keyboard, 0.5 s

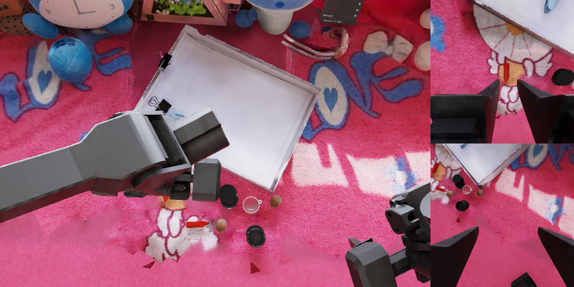R 233 560 15, -24 92 30, 92 11 38, 86. L -86 640 91, 0 100 0, 100 0 -6, 25. Camera 698, 0 97 24, 100 0 0

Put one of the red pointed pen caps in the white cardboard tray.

L> f31 x1
